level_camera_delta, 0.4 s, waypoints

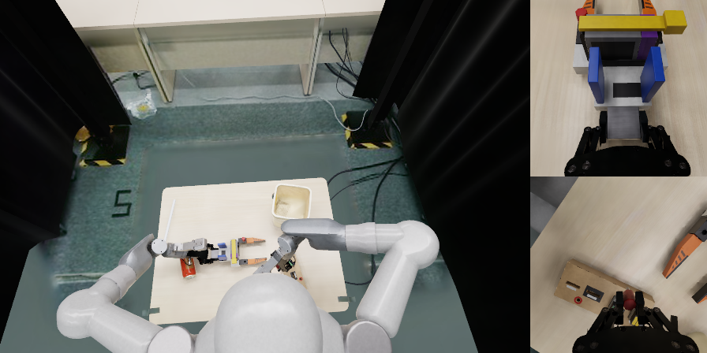R 31 1172 219, -17 97 -17, -69 1 73, 14. L -238 1273 289, 77 64 6, 8 -1 -100, 36. Camera 1299, -1 89 46, 100 2 0

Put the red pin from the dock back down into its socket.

R377517534500543502486 L500500500500500500464
